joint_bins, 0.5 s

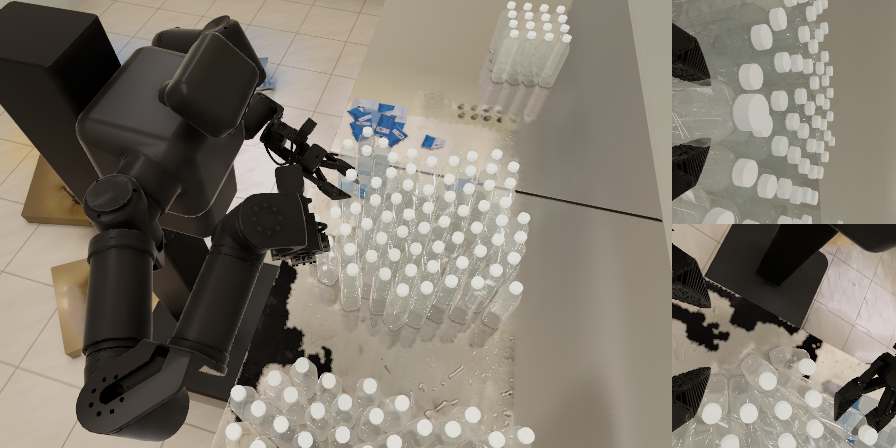R joints 87 -118 -105 -152 -46 60 61, 237 -89 324, -16 34 -93, 90 43 0, 57. L joints 64 20 5 -140 12 1 -1, 284 214 174, 91 -22 -34, -24 -97 0, 50. Camera 431 -526 1148, -14 53 -84, 97 26 0

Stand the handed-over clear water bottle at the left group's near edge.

128 128 128 128 128 128 128 155 118 133 121 147 127 118 131 22
